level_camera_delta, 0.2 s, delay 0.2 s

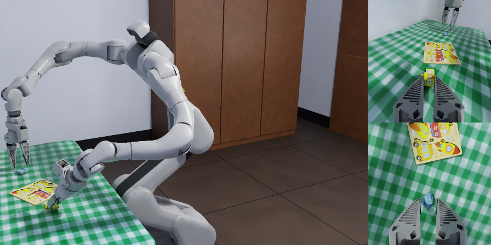R -771 787 1838, 0 100 -1, -73 -1 -68, 54. L -517 812 1502, -56 71 43, 57 -4 82, 32. Base. Camera 839, 0 30 95, 100 0 0

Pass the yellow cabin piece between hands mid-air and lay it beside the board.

R503506505501500499502 L500508500500500500489 B500500500
